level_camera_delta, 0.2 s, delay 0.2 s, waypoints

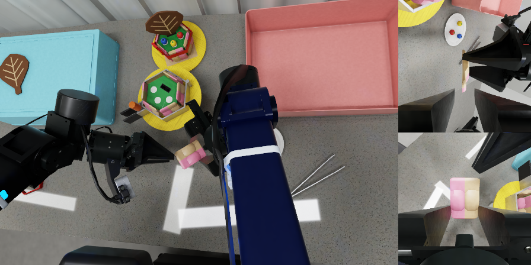R -124 568 42, -60 79 -14, -48 -21 85, 39. L -179 535 28, 80 58 -13, 60 -79 14, 26. Camera 726, -20 97 14, 98 21 0

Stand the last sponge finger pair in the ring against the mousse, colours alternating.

R500500500500500500461 L515511498500500499501
